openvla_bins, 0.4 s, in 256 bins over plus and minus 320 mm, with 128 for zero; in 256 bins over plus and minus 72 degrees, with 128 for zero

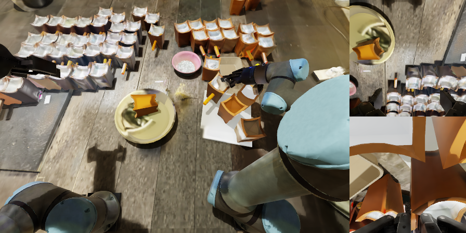R 244 -186 777, -56 -10 82, -66 65 -37, 11. L -367 -118 437, 0 -4 100, -100 2 0, 88. Camera 770, 0 -42 -91

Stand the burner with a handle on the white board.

128 131 135 128 128 128 0 128 128 128 128 128 128 255
